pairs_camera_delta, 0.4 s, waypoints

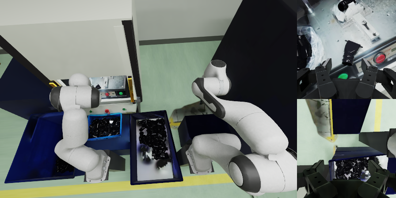R 357 -8 948, 3 52 86, 4 85 -52, 85. L -535 -98 1277, 12 -20 97, 91 41 -3, 59. Camera 1128, -2 -49 -87

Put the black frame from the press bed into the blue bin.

L: position x=+8 y=-1 z=+54 rotation rx=-0.2 ry=+2.0 rz=+0.4 grip=-1
